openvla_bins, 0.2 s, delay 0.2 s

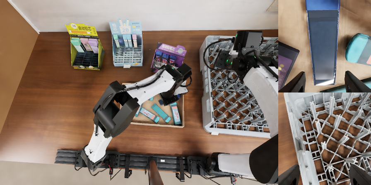R 372 -135 638, 28 -25 93, 92 34 -19, 60. L 132 31 751, 8 37 93, 38 85 -37, 44. Camera 750, -7 -37 -93

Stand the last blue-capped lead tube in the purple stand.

128 128 128 128 128 128 166 128 127 131 128 127 125 118
